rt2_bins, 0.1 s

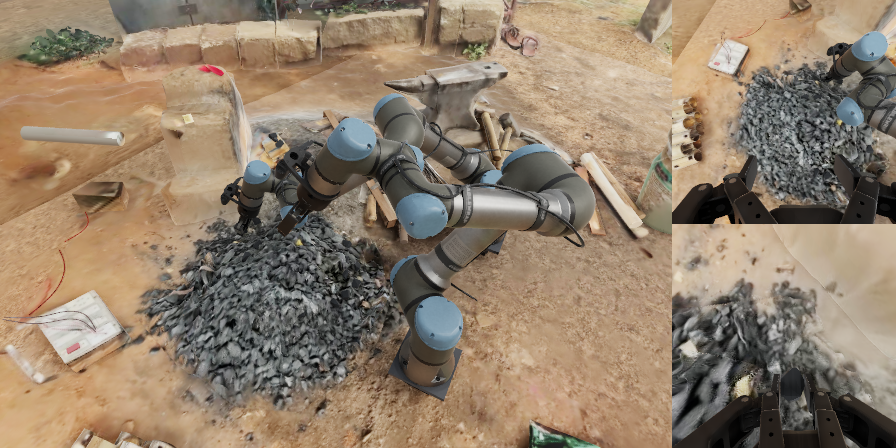R 754 145 190, 33 6 -94, 18 -98 0, 29. L 373 347 598, 49 2 -87, -1 -100 -3, 88. Camera -45 898 1289, 34 -61 -71, -87 -49 0

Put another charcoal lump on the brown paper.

0 125 124 139 128 128 128 254 128 128 128 128 128 128 0
